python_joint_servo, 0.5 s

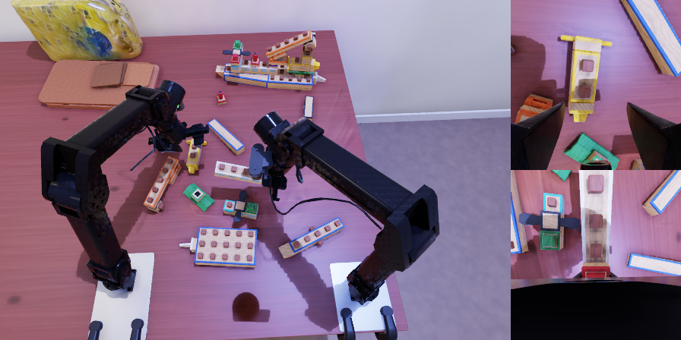R joints 41 95 80 -61 -3 -44, 262 -66 126, 15 20 -97, 99 -9 13, 31. L joints -17 108 84 -56 11 -23, 362 169 88, 11 -22 -97, 9 -97 23, 60. Camera -110 -43 851, 47 2 -88, 4 -100 0
right.servo_j([0.708, 1.660, 1.400, -1.060, -0.057, -0.769])
right.gripper.move(0.031)
left.servo_j([-0.289, 1.891, 1.462, -0.984, 0.199, -0.396])
left.gripper.move(0.060)

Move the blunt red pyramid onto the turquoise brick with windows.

right.servo_j([0.756, 1.449, 1.136, -0.626, -0.146, -0.756])
right.gripper.move(0.000)
left.servo_j([-0.177, 1.839, 1.505, -1.208, 0.544, -0.457])
left.gripper.move(0.059)
